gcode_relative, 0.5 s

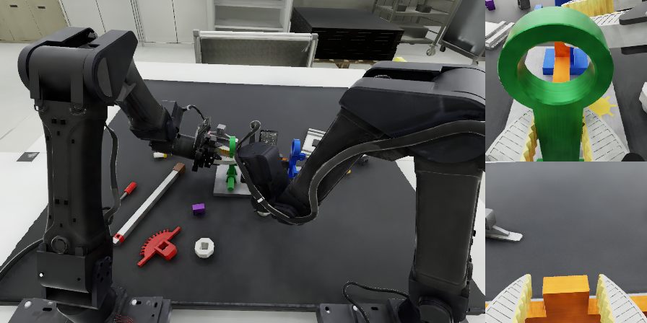R 349 -17 114, 97 -3 -23, -3 -100 -3, 36. L 360 64 90, 3 -97 -26, -100 -2 -1, 22. Camera -155 38 522, 76 -1 -65, 2 -100 4

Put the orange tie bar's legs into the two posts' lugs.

T1 G91 G1 X1.4 Y-0.1 Z-7.5 A-0.5 B0.0 C0.2 S35.6
T2 G91 G1 X0.0 Y0.0 Z0.0 A0.0 B0.2 C0.1 S20.4
